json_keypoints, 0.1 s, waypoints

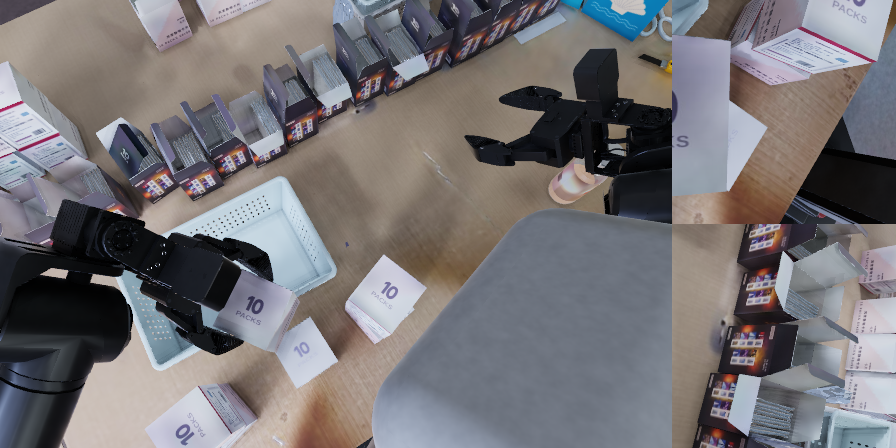R 371 -332 222, 77 24 -59, 28 -96 -2, 92. L 283 125 251, -44 -31 -84, -57 82 0, 83. Camera 164 72 882, 25 -16 -95, -53 -85 0
{"right": {"points": [278.9, -360.5, 292.8, 355.5, -277.9, 222.9, 387.0, -385.8, 220.3]}, "left": {"points": [336.1, 161.3, 351.6, 253.6, 166.9, 250.5, 312.0, 82.2, 250.5]}}

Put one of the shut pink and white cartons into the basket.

{"left": {"points": [353.4, 159.3, 348.6, 274.3, 168.4, 247.6, 319.5, 87.8, 247.3]}}
